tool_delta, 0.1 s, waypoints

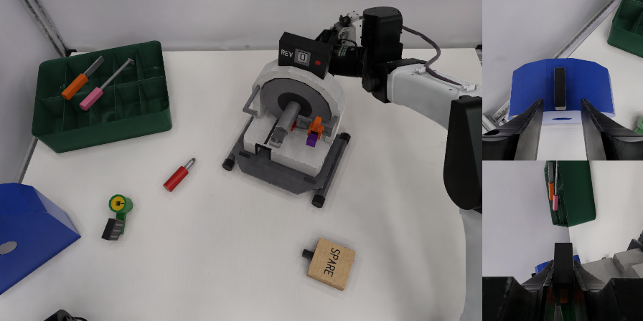R 59 546 530, -87 26 42, 23 97 -11, 16. L -430 454 175, -59 34 73, 78 0 63, 36. Camera 703, -5 86 50, 100 5 0

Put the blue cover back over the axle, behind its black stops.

R500500500500500500487 L502498501501501500501
